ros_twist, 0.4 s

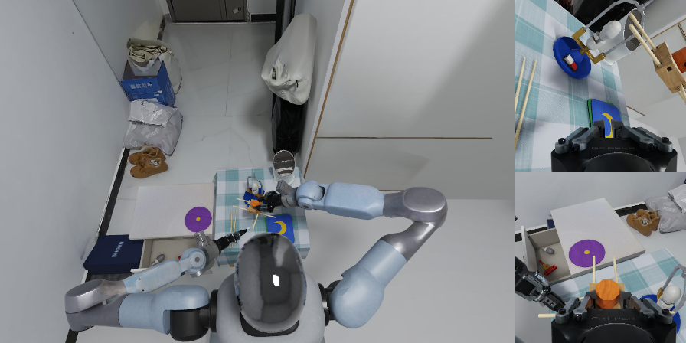R 434 18 253, 25 66 -71, 93 -37 -1, 32. L 365 73 128, 55 -68 -49, -11 -64 76, 12. Camera -81 20 1327, 54 -1 -84, -5 -100 -2

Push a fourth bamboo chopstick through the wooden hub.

right_twist: {linear: {x: 0.000, y: 0.000, z: 0.000}, angular: {x: 0.00, y: 0.00, z: 0.00}}
right_gripper: {position: 0.000}
left_twist: {linear: {x: -0.018, y: 0.073, z: -0.074}, angular: {x: 0.63, y: -0.10, z: 0.12}}
left_gripper: {position: 0.011}
